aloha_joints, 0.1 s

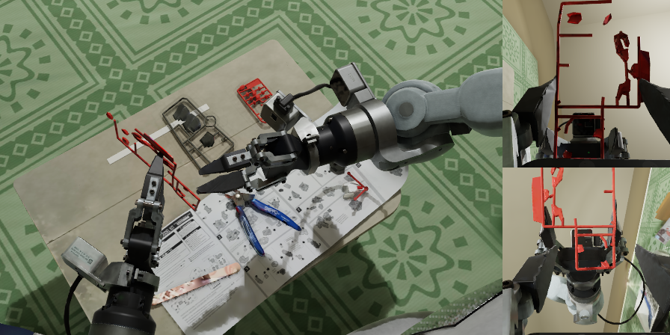R joints -17 38 -54 96 122 -20 -39, 386 48 220, 17 98 8, 15 5 -99, 66. L joints 12 -21 76 -116 -143 -28 45, 416 93 242, 76 -65 8, -16 -7 98, 70. Camera 52 183 950, 39 -23 -89, -51 -86 0
[0.208, -0.358, 1.328, -2.031, -2.501, -0.482, 0.793, 0.76, -0.297, 0.659, -0.941, 1.678, 2.129, -0.351, -0.677, 0.71]

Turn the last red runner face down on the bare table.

[0.208, -0.358, 1.328, -2.032, -2.501, -0.482, 0.793, 0.31, -0.298, 0.667, -0.942, 1.685, 2.132, -0.343, -0.663, 0.71]
